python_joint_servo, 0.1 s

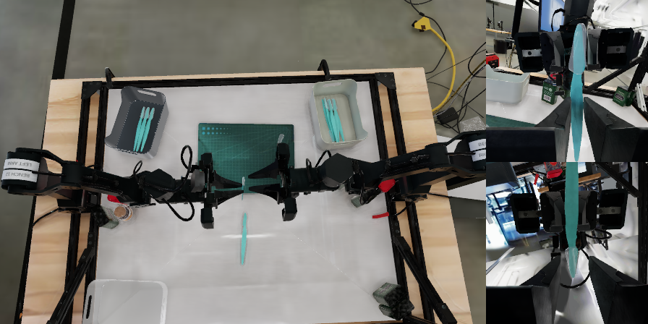R joints 1 87 33 54 0 -167, -4 -21 223, -1 100 0, -97 -1 23, 24. L joints -3 97 31 64 -3 -11, -11 15 182, 1 -100 -2, -98 -1 19, 10. Camera -168 15 1017, 26 -2 -97, -4 -100 1
right.servo_j([0.013, 1.527, 0.572, 0.939, 0.000, -2.920])
right.gripper.move(0.024)
left.servo_j([-0.050, 1.685, 0.538, 1.109, -0.056, -0.186])
left.gripper.move(0.010)

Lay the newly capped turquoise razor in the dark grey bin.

right.servo_j([0.003, 1.352, 0.504, 0.752, -0.010, -2.658])
right.gripper.move(0.025)
left.servo_j([-0.056, 1.449, 0.483, 0.797, -0.163, -0.109])
left.gripper.move(0.000)
